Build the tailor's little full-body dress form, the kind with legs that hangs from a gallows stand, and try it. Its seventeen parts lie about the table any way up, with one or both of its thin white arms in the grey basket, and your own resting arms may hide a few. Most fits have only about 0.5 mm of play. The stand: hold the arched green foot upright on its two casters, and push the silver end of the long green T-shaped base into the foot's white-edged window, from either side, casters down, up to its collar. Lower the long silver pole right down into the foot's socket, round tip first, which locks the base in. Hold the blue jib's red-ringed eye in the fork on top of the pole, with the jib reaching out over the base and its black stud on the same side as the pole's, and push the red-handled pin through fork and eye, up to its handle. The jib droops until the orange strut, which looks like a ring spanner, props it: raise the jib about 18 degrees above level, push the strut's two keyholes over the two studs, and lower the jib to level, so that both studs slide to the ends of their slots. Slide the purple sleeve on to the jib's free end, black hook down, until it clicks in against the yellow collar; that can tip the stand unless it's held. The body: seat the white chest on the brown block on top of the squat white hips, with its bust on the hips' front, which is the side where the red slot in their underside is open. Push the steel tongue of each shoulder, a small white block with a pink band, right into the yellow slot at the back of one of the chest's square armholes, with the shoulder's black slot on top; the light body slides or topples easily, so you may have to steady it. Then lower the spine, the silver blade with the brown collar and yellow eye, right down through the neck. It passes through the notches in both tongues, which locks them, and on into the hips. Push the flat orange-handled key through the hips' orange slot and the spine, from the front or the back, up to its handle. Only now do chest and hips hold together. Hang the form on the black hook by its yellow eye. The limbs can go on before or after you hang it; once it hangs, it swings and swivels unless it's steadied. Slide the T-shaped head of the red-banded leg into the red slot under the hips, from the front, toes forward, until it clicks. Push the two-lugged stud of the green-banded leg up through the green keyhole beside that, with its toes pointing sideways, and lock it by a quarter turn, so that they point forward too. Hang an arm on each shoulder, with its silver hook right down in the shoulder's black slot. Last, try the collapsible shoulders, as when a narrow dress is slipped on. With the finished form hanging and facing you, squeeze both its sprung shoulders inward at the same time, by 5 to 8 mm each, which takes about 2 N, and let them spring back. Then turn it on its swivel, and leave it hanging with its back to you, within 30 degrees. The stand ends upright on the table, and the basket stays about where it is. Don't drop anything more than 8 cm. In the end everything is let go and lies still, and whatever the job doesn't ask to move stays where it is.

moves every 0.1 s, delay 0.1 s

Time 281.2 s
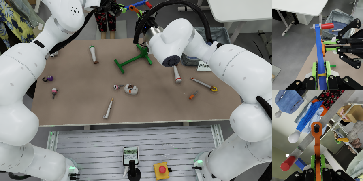C564 R506678442469520593436568464011e595640301 L489668434573555541548501412017e403642298

R500502500501500498490 L500507498503500495490
L500504498501500497490
L500502498
hold
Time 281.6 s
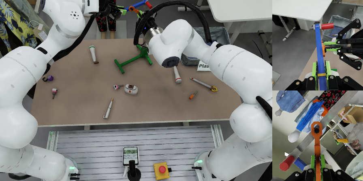C564 R506678442469519593437569465011e595640301 L489670434575550542549501413017e403641296

hold
hold
hold
hold
hold
